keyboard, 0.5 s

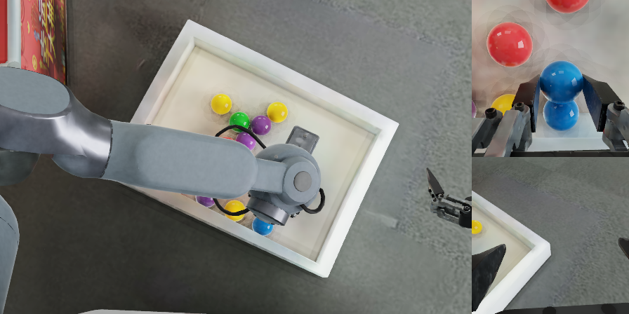R 340 947 174, -18 58 80, 97 -1 23, 101. L 66 1130 131, 0 100 0, 90 0 -44, 38. Camera 1188, 0 98 19, 100 0 0

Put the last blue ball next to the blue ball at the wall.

L> a1 f10 s2 x5
